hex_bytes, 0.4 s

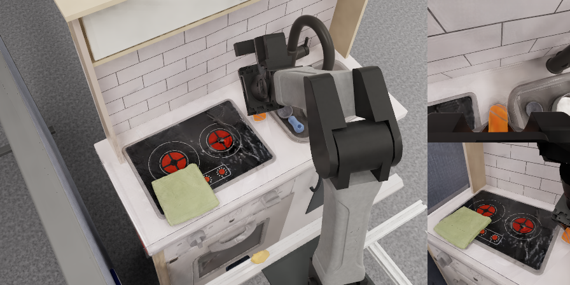R 100 810 627, -17 78 60, 96 -1 28, 26. Camera 893, 0 83 55, 100 0 0

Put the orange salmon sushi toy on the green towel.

93D7F96BB8058A8801FFF
